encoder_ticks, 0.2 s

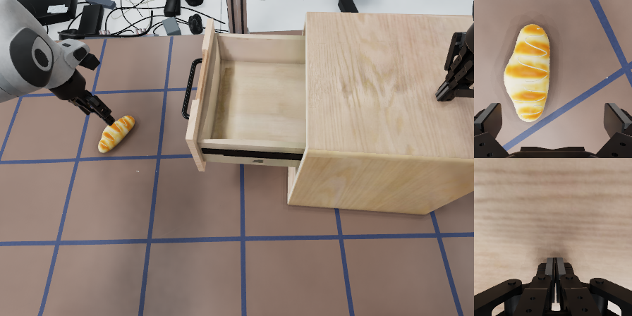R joints -1 -11 -2 -133 -1 122 44, 478 -397 351, 1 0 -100, -100 3 -1, 1. L joints -8 34 8 -107 -19 134 0, 614 337 127, -9 -16 -98, -53 -83 18, 85. Camera 165 -47 791, 42 3 -91, -3 -100 -5
2039,1920,2025,535,2039,3436,2551,1,1954,2431,2135,831,1836,3573,2045,85

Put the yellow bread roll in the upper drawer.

2038,1925,2022,524,2044,3452,2544,0,1926,2462,2151,827,1869,3650,2035,85
